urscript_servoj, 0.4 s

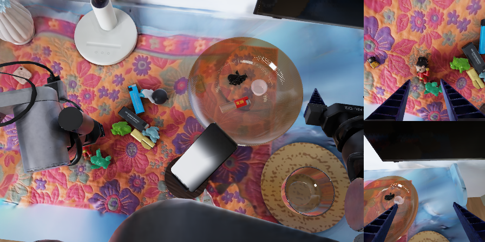R joints -10 -7 -7 -138 -14 87 -92, 434 -219 227, 80 12 -59, 14 -99 -2, 103. L joints -19 68 -42 -132 42 84 -3, 251 279 68, 18 11 -98, 52 -86 0, 57. Camera 141 16 878, 25 7 -97, 26 -97 0
servoj([-0.1692, -0.1188, -0.1149, -2.4166, -0.2448, 1.5218, -1.6072]) # right
rq_move(0) # right
servoj([-0.3342, 1.1929, -0.7257, -2.3009, 0.7355, 1.4622, -0.0578]) # left
rq_move(114) # left

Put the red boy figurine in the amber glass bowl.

servoj([-0.3030, 1.2144, -0.7172, -2.3092, 0.7316, 1.4311, -0.0626]) # left
rq_move(113) # left
